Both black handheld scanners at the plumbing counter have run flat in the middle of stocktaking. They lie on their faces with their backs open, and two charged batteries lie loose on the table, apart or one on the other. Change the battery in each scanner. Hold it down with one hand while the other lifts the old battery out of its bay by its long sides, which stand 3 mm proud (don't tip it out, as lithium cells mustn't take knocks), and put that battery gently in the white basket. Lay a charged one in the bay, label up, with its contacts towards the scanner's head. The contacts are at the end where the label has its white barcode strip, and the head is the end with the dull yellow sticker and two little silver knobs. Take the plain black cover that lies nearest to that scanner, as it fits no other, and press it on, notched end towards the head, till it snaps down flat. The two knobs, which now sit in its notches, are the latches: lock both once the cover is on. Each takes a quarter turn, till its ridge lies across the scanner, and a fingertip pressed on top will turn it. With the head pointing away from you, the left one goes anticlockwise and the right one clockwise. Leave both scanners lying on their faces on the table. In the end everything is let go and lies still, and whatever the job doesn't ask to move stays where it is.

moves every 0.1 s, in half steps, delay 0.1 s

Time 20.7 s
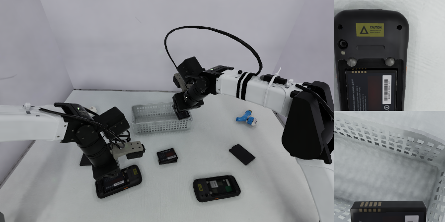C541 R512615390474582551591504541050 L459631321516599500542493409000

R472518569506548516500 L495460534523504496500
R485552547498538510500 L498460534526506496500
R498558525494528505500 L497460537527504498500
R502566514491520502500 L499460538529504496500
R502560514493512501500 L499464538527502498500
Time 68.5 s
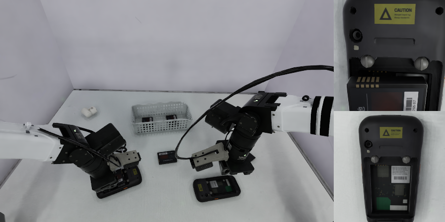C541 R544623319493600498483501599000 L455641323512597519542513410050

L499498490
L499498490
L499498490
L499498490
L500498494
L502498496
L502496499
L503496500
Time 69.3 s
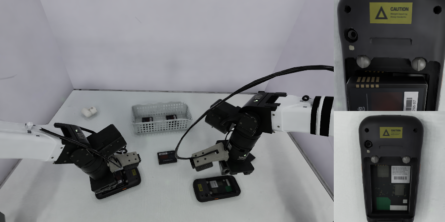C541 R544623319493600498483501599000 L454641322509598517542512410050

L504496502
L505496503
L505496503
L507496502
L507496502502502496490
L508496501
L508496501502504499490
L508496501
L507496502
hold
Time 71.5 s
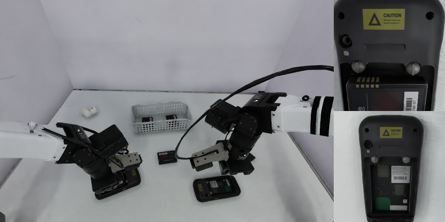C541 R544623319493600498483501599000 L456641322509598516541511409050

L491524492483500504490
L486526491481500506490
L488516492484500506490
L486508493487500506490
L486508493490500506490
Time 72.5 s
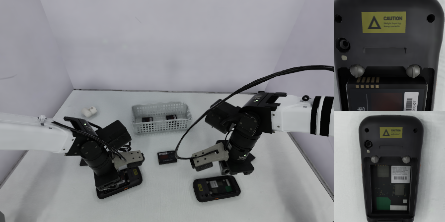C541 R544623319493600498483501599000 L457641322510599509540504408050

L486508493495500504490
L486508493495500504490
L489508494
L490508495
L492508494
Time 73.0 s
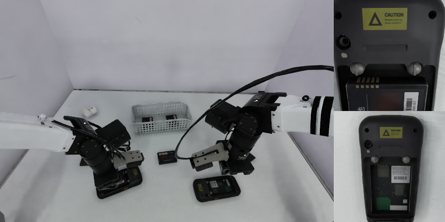C541 R544623319493600498483501599000 L456641322510599507540503408050

L493508495
L493506495
L493506495
L493506495
L495506497
L495506497
L495506497
L495506497
L496506495
L496506495
L496506495
L495508494
L493510495495500504490
L492514494495500504490
L492516494497500505490
L493514492497500505490
L492514494497500505490
L492514494497500505490
L492514494497500505490
L492514494497500505490
L492514494497500505490
L492514494497500505490
L492514494497500505490
L492514494497500505490
L492514494497500505490
L492514494497500505490
L492514494497500505490
L492514494497500505490
L492512494
L493510495501498504490
L495508494
L495506497505498503490
L495504497507498502490
L493502498508498503490
L494498500510496502490
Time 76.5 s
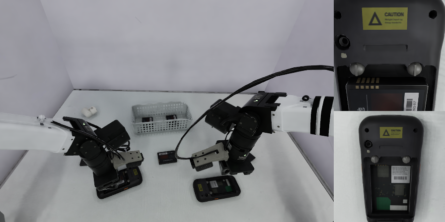C541 R544623319493600498483501599000 L456642322511599508540503408050

L494496500511496504490
L494496500513496502490
L494494500514496501490
L494494500513496502490
L494496500511496501490
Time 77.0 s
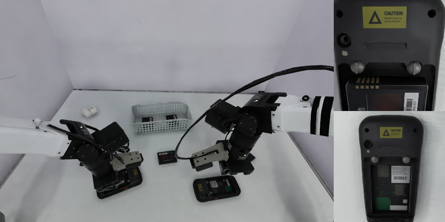C541 R544623319493600498483501599000 L456641322511599513541507409050

L493498498508498503490
L493498498505498503490
L493498498504498505490
L493498498504496505490
L495498497504496505490
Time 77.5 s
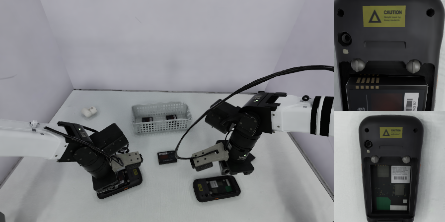C541 R544623319493600498483501599000 L456641322511598515541509409050

L495500497
L495498497
L495500497
L493500498
L495500497
L495498497
L495500497
L495500497
L495498497
L495498497
L492500497
L490500495500498503490
L490500495
L492500494
L492500494
L492500494
L492500494
L492500494
L492500494
L492500494
L492500494
L492500494
L492500494
L492500494
L492500494
L489500494
L488500492497500505490
L488500492
L489500491
L492500491498500504490
L495500494
L495500494
L493500495
L493500495
L493500495
L493500495
L493500495
L493500495
L493500495
L493500495
L493500495
L493500495
L493500495
L493500495
L493506495
L495512494
L495512494
L496514495495500504490
L496518495493500504490
L496520495488500505490
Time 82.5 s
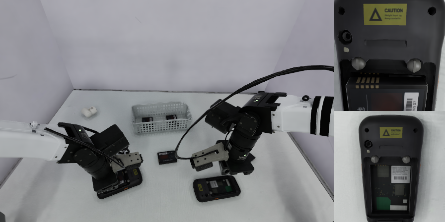C541 R544623319493600498483501599000 L456641322510598516541511409050

L498520494485502505490
L499522493483502504490
L498522494481502503490
L499514496483502502490
L502508499486502502490
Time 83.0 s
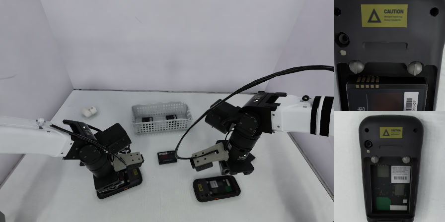C541 R544623319493600498483501599000 L456642322508599512541507409050

L502506496490502501490
L502506496493502501490
L500506497
L502506499
L500506497
L500506497
L500506497
L500506497
L500506497
L502506499
L500506497
L500506497
L500506497
R484502512501500502540 L500504497494502500527
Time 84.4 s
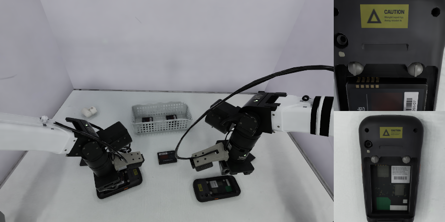C541 R544623319493600498483501599000 L456642322507599509541505409050

R470504523503500503540 L500502497494502500527
R446506542504500505540 L500496497494502500521
R425504557507500508531 L505490493494502500500
R416502565508500509525 L505484493494502500500
R412502563509500511510 L504472502496504495500
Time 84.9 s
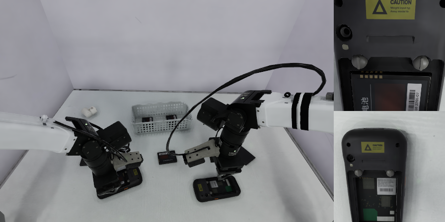C541 R538625324493600498483501599064 L454642321504600507541505409075

R414504559508500509500 L512456516501506492500
R412504558508500509500 L516442531505506485500
R433502545507500508500 L524440537508504482500
R433502545507500508500 L515442553511510480500
R432500546507500508500 L503442564510516478500
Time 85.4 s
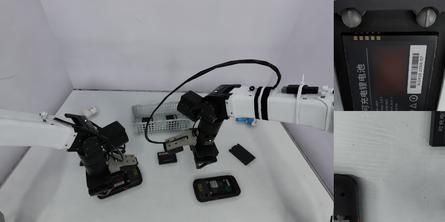C541 R524627335489599501483497598069 L449641320497600501539502408075

R418500555507498508500 L489442579512520477500
R436504539504498505500 L499444572514518477500
R444508530503500503500 L499444572513522475500
R449506526 L495444576513528475500
R436502537503500503500 L481442591513528475500
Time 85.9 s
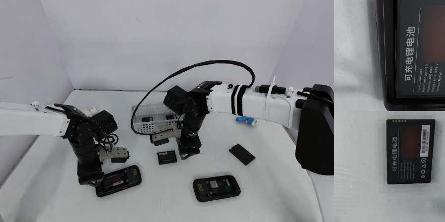C541 R512628345485599505483493598069 L440639327497600498533499406075

R447502530 L487448583514524477500
R466506516 L490452574514526480500
R480504504 L495460565511528482500
R481498503500500500500 L494462566511524482500
R480498504 L494464566511522482500
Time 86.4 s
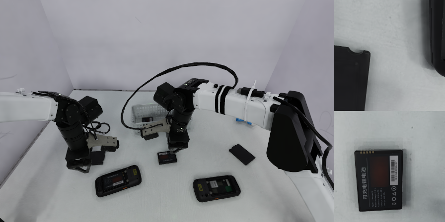C541 R504629351483598506483491598069 L431635336500600498522498403076

R484500500 L500466561511518482500
R483500502 L508466554512516484500
R486502499 L512468550512514484500
R492502497 L515468548512512484500
R493500495 L514468549512508484500
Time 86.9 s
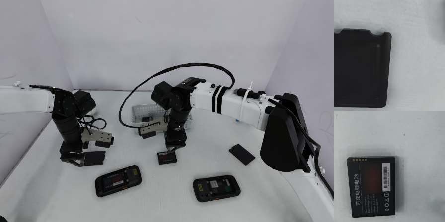C541 R502630352483598506483491598069 L426634341501600497514497401076

R493498495 L512468550514508483500
R493500495 L509468550514506483500
R492500497 L512470548515506484500
R493500498 L518470545514504485500
L523470541514504485500
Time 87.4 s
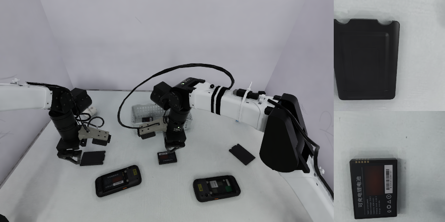C541 R502629351483598506482491598069 L424634343501600496511496401076

L523470541514502485500
L524472540515502484500
L524472540515502484500
L520474535514500485500
L515482527511500491500
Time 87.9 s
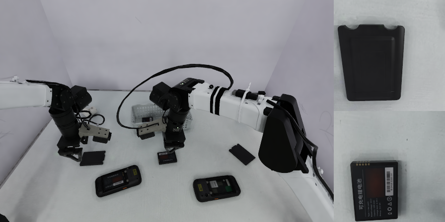C541 R501630351483598506482491598069 L425632345504600498510497401076

L509490516508500493500
L505494509506500498500
L502496506
L500496503
hold
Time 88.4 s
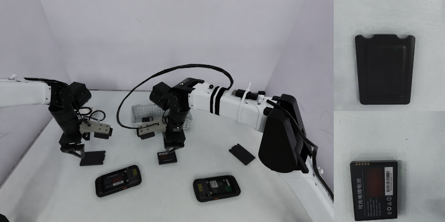C541 R501630351483598506483491598069 L427631347508600501509500400076

hold
hold
hold
hold
hold
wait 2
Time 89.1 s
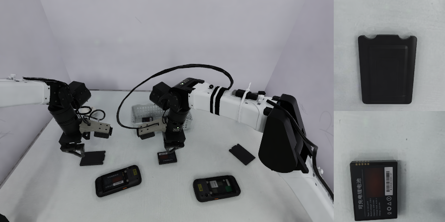C541 R501630351483598506483491598069 L427630348508600502509501400076

hold
L499504498
R497518497497500497500 L505516503504500499500
R493538492495500494500 L512528511509502498500
R492558488491500489500 L519548513513502497500
R495568485490500488500 L522556516513502497500
R497556481491500489500 L520552517513502497500
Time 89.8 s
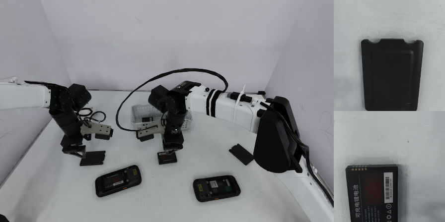C541 R501635352485599504483493598069 L427633348509599505509504401076

R500542482492500491500 L515546514506500498500
R501528486495500494500 L507544508498500501500
R501520489496500495500 L503540500494498502500
R502522490495498494500 L501544492488498505500
R502524490495498494500 L499544487488498505500
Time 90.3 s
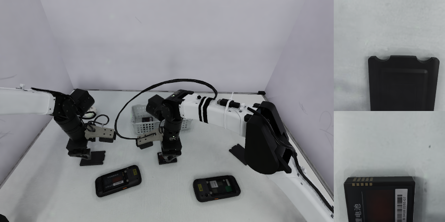C541 R501642350490599500483498598069 L429638351511599510508509401076

R504524489495498494500 L498544486487500506500
R505520488495498494500 L498540486488500505500
R505512488 L498540486488500505500
R504508489 L497540484488500505500
R502506490 L497542484485500505500
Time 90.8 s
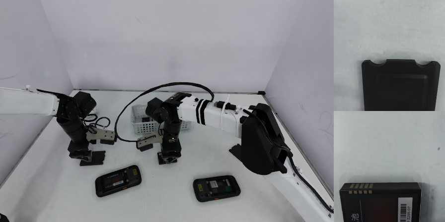C541 R501645350492600499483500598069 L429641350510599507509506401076

R502506490 L497540484487500506500
R502506490 L497534484488500505500
R501506492 L498526489493500504500
R501506492 L498524489493500504500
R500504494 L498524489493500504500
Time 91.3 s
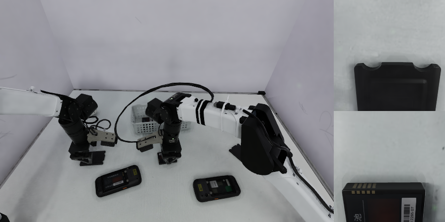C541 R501645349493600498482501598069 L429643350509599505509504400076

L498524489493500504500
L498522489493500504500
L498516491494500502500
L499508496
hold
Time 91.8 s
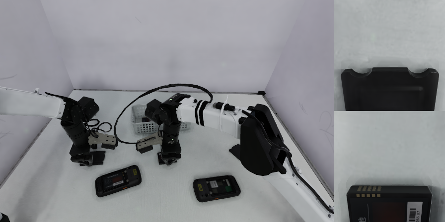C541 R501645349493600498482501598069 L429646348508600501508501400076

hold
hold
R500500500500500500469 L499500498500500500473
R500500500500500500469 L499500498500500500473
R500500500500500500480 L500500500500500500482
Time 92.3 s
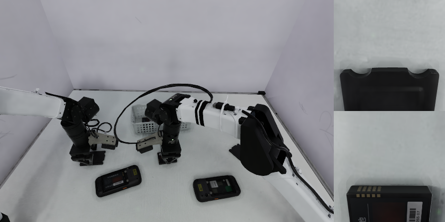C541 R501645349493600498482501598054 L429646348508600501508501400063

R500500500500500500489 L500500500500500500490
R500500500500500500489 L500500500500500500491
R500500500500500500489 L500500500500500500491
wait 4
R497480503504500505490 L500482500
R495462504507500508490 L499464498
R501436502510500512490 L503436495500498500490
R507410499514502517490 L509408495
R531408484516502518490 L529406485507490496490
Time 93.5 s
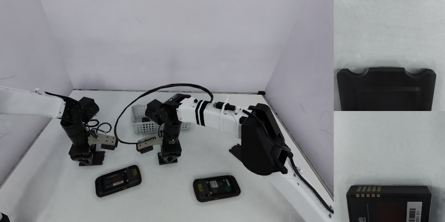C541 R502645348494600497482501598050 L429645347507600499509498400058

R543412479518502521490 L547414475512486495490
R536426487517502520490 L545438469509484495490
R536442490517502520490 L547460459506480495490
R535458491517502520490 L546476452505474496490
R557472477514502517490 L552482444506470495490
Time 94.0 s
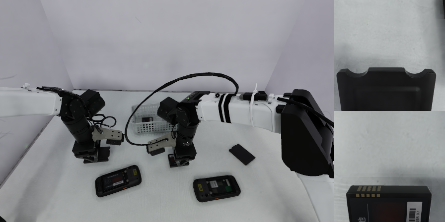C541 R513637339491600500482499598050 L438634342509600504514503401058

R540466492514502517490 L544478462508476493490
R534456497519502518490 L550474470512472492490
R536458495519500518490 L554474474513470491490
R555468478516500515490 L565478465513466491490
R544468486515500514490 L554478471513474491490
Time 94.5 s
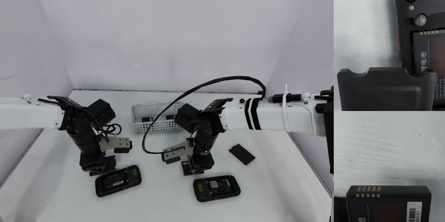C541 R525637331489599501483497599050 L447634331508600505526503404058

R542468490516500515490 L545482479512474490490
R542470490516500515490 L537488484512474490490
R557478480513502512490 L537492484513476491490
R545476485512500511490 L535490488513482491490
R533480492513500512490 L526492496512486490490
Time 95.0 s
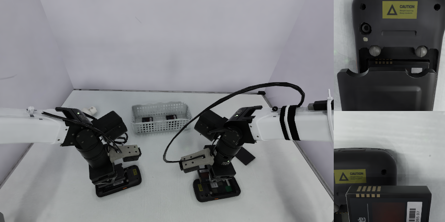C541 R538635324487599503485495599050 L455636324508599509536505407058

R526488496513500512490 L515492508511488491490
R529496494512500511490 L508494512509492492490
R524496497509500511490 L508492512509496492490
R515490503510500512490 L509494511509498492490
R507488508510500512490 L508492509509498492490
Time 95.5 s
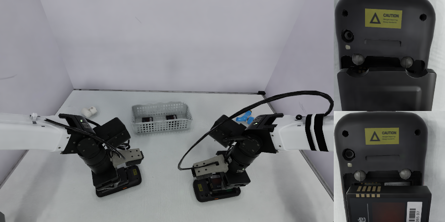C541 R545635320486599505485493599050 L456638322509599510540506409058

R501494507509498511490 L509488511509498492490
R497498508509498511490 L509484513509498492490
R495504510508498509490 L510482515509498492490
R497506508508500509490 L509482513508498493490
R495504510508500509490 L509482511508500493490
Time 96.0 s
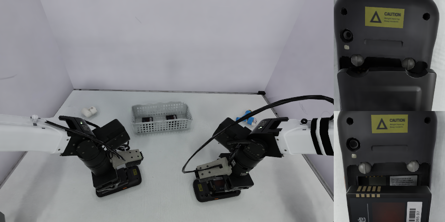C541 R547637319485599506485492599050 L456638322509599511541507409058

R494500511508500509490 L507486508506500495490
R493496514508500509490 L504490505
R493492514508500509490 L503496503
R494492511507500508490
R495494510507500508490
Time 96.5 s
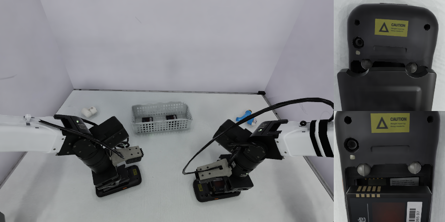C541 R547638319485599507485491598050 L457636323512598515542508409058

R495494510507500508490
R495492510507500508490
R494490508505500506490
R492492507504498505490
R496496501
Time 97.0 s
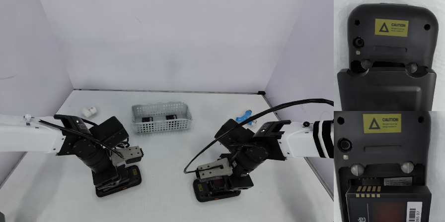C541 R546638320482598509486488598050 L457636323512598515542508409058

hold
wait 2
R500506500496500501490 L500502503498504501490
R500510500493500501490 L497504505498506501490
R502516499494500500490 L498504507498510501490
R502522499 L498504507498512501490
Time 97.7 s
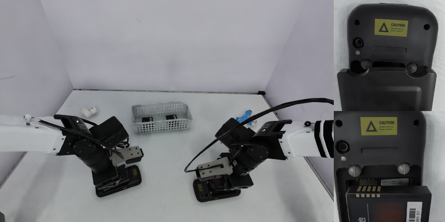C541 R546637320481598509485488598050 L457636323512598515541509409058

R502524496 L498504510498510501490
R503524495 L499502508498506501490
R503522495495500497490 L501502507
R502518496 L502500506
R502518496 L502498506
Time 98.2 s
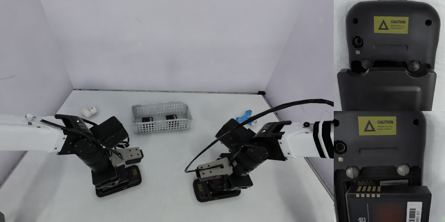C541 R546638321480598509485488598050 L457637324511598514537509408058

R503518495495500497490 L502498506
R503518495495500497490 L503498503
R503514495
R503508497
hold
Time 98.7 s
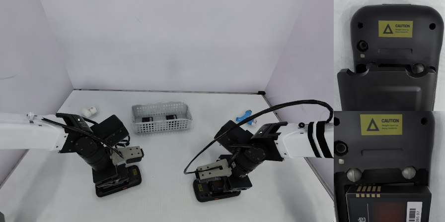C541 R546640320481598507485490598050 L457637325512598514537509407058

hold
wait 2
R502500499 L499506498
R503502497499500498490 L497512497
R505502496 L497512497
R506502495497498497490 L497516497
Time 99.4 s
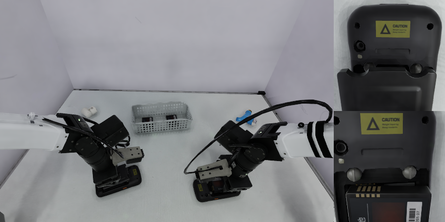C541 R546640320481598507485490598050 L457637324512598513536508407058

R508504493496498495490 L497522497
R506504495 L497522497
R508504493496500495490 L496520495
R508502491495500494490 L493516492
R508500493496500495490 L493514492
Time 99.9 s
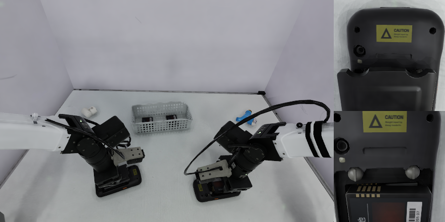C541 R547641320482598506484491598050 L458638325512598514536509407058

R508500493496500495490 L493514492
R508500493496500495490 L493514492
R506500492496500495490 L493512492
R506500492496500495490 L497506497
R508500493496500495490
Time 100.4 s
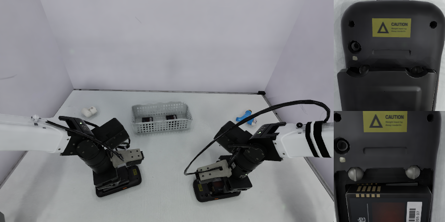C541 R547641320482598506484491598050 L457639324511598513536508407058

R506500495
R505500496
hold
R495494504
R494492508
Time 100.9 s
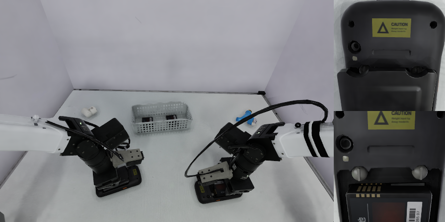C541 R548642318485599503484494599050 L457639324512598513536508407058

R494492508
R494494508
R494496508
R494496508
R495502504501502502490 L499502496
R500508500 L498504494
R503514497499502498490 L498504491498500501490
R506520495497502497490 L496506490497500503490
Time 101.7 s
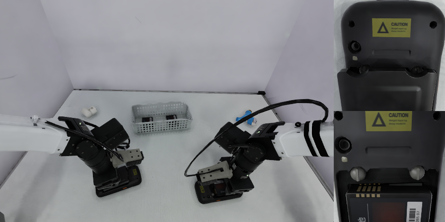C541 R548641318485599503484494598050 L457639324512598514536508407058

R506522495495502494490 L496506490
R506522495492502491490 L495506491
R505520496489502491490 L495506491
R505522496488502489490 L495506491
R505522496489502491490 L495506491
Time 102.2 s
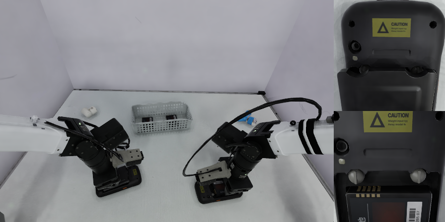C541 R548642318487599500484497599050 L457639324512598514536509407058

R505520496491502489490 L495506491
R505514496493502492490 L495506491
R503508495493502492490 L495506491
R503504495495502494490 L495506491
R505502493495502494490 L495506491
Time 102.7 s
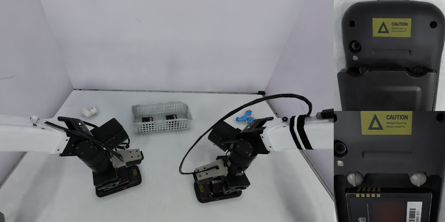C541 R547642319490599498484501599050 L457639324512598514537508407058

R506502495496502495490 L495506491
R506502495 L495506491
R506504495 L495506491
R506504495 L495506491
R506504495 L495506491
R506504495 L495506491
R506504495 L495506491
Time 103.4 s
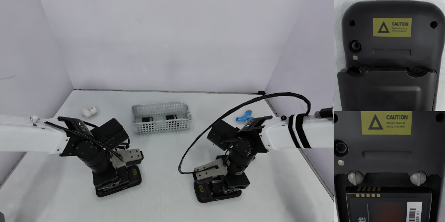C541 R547642319491600497484502599050 L457639324512598514537508407058

R505504496 L495506491
R503504497 L495506491
L495506491
R503502497 L495506491
L495506491
